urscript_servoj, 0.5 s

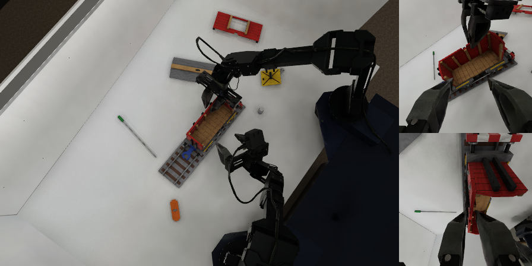R joints 24 18 17 32 49 98, 353 -33 138, -2 44 -90, -100 2 4, 14. L joints -74 5 53 -87 -47 63, 234 25 155, 81 -19 -56, -42 -85 -32, 68. Camera 177 251 1280, 13 -17 -98, -80 -60 0
servoj([0.4223, 0.3098, 0.3017, 0.5575, 0.8612, 1.7023]) # right
rq_move(205) # right
servoj([-1.2892, 0.0787, 0.9263, -1.5247, -0.8121, 1.1048]) # left
rq_move(2) # left

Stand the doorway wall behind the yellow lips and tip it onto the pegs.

servoj([0.3891, 0.2286, 0.2731, 0.4728, 0.9718, 1.7480]) # right
rq_move(208) # right
rq_move(1) # left
